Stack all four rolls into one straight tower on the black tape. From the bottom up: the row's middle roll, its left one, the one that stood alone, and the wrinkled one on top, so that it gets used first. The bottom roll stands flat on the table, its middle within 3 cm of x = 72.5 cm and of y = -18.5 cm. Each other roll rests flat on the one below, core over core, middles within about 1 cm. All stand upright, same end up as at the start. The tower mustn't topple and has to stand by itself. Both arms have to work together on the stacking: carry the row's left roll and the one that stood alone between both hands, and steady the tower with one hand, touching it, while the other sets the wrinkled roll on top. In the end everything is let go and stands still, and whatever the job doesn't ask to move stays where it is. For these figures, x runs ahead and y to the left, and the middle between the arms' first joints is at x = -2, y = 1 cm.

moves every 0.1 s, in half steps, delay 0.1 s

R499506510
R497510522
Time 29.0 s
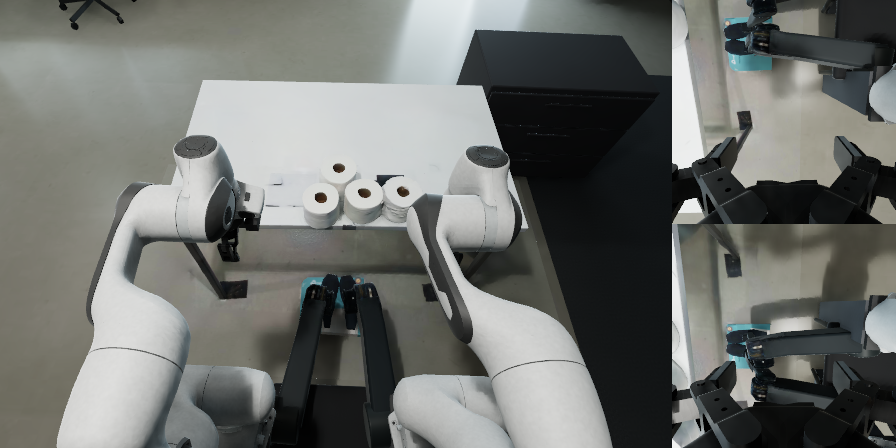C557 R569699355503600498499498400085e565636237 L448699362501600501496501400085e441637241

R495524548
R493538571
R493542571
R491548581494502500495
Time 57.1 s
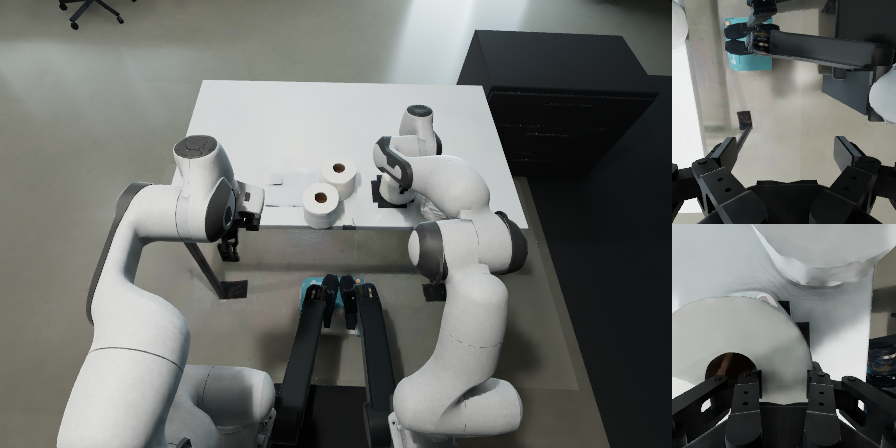C557 R564755450502600500496500400031e567656336 L448699362501600501496501400085e441637241

R492504503
R492508503
R492510503
R492510503
R492510503
R492510503
R492510503
R492510503
R492510503
R492510503
R492510503
R492510503500502504530
R492510503500502504530
R492510503500502504530
R492508503500502504523
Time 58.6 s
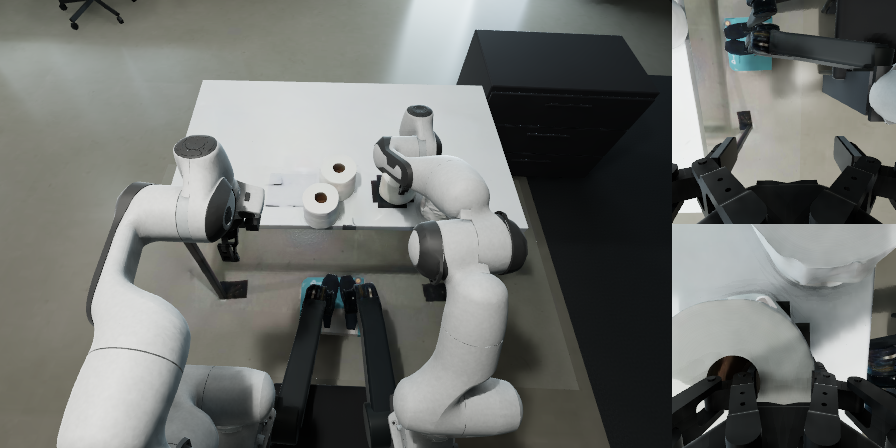C557 R564756450502600500496500400045e567656336 L448699362501600501496501400085e441637241

R492494501500502504509
R492482501
R492478501
R492480499
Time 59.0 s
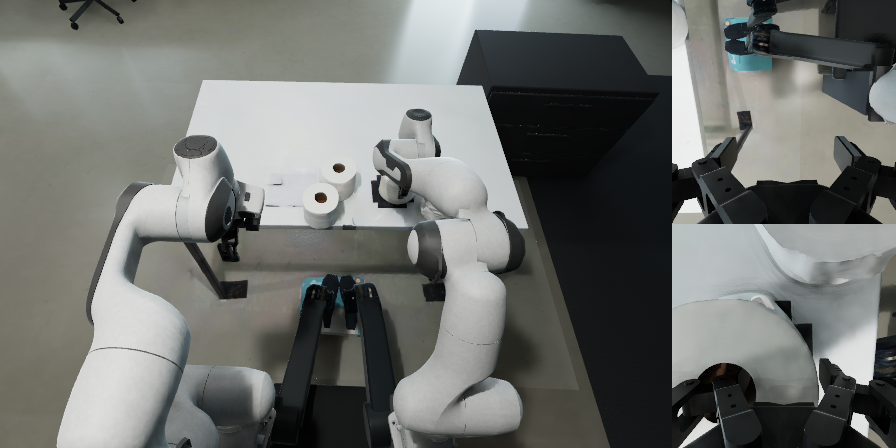C557 R564759451501600500496500400061e567657337 L448699362501600501496501400085e441637241

R494484494
R497490490
R497492488
R499496490
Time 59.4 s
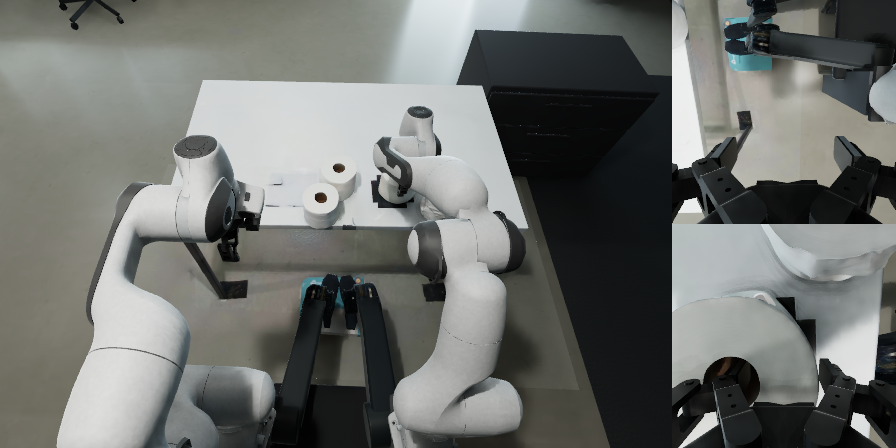C557 R564757452500600501495501400061e567657337 L448699362501600501496501400085e441637241

R499492490 L503504510500500498500
R499488492 L505510520500502494500
R499472492 L515522545501504488500
R499458492 L523534571501504482500
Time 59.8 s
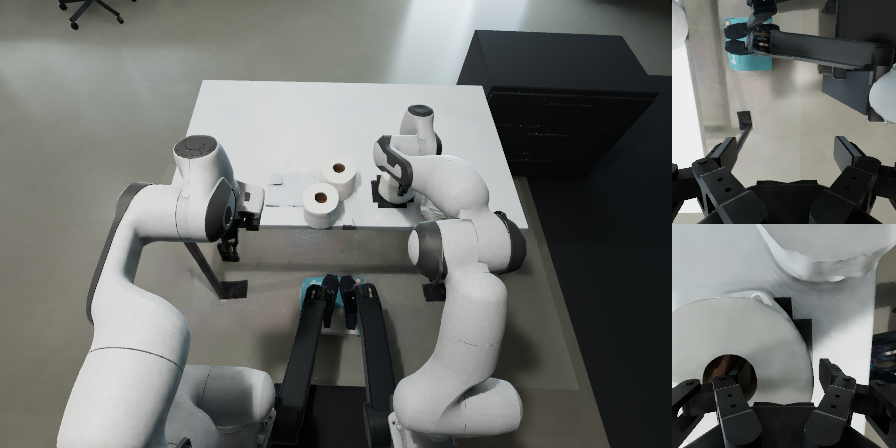C557 R564755451500600500495500400061e567656336 L448700362501600501496501400085e441637242

R500462494 L524534567499506482500
R496456494500498504500 L527540576497506480500
R490454495502500506500 L532538586496508476500
R486448497503500508500 L537538598498508474500
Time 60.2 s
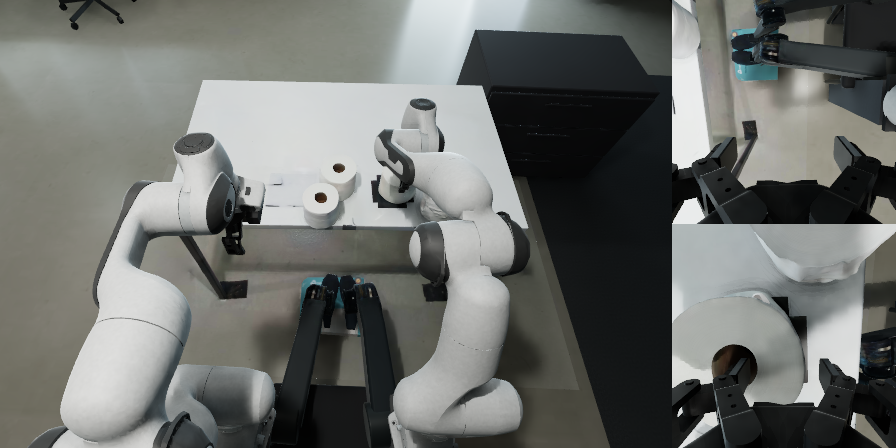C557 R563749450499600500495500400061e567654334 L450705370508600502495502400085e440634249

R490462497502500506500 L527526578499508480500
R482464493503500512504 L527528580499508480500
R471464492503500516500 L532530584501508478500
R463462488503500520500 L534532594500508474500
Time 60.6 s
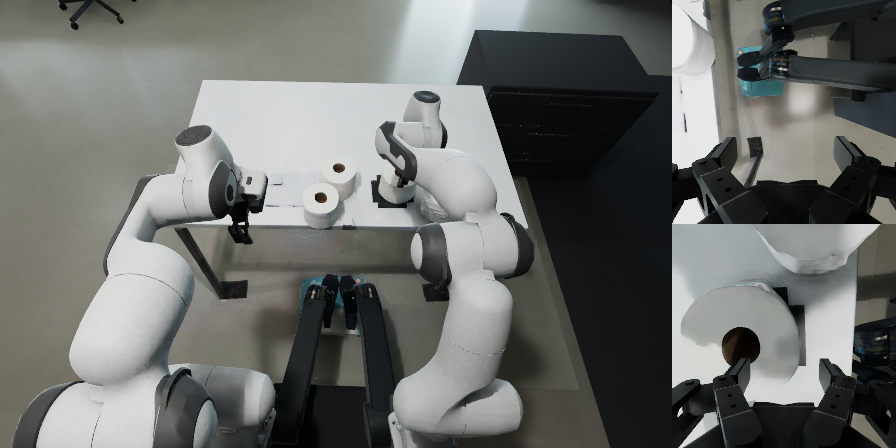C557 R560742450495600502494501400063e567651331 L453709380517598501493502400085e439630260

R475474488503500516500 L525526577501506480500
R469480480505500518505 L525530581501506480500
R458486473505502522505 L528532588501508478500
R448488467508502526500 L532536596502508476500
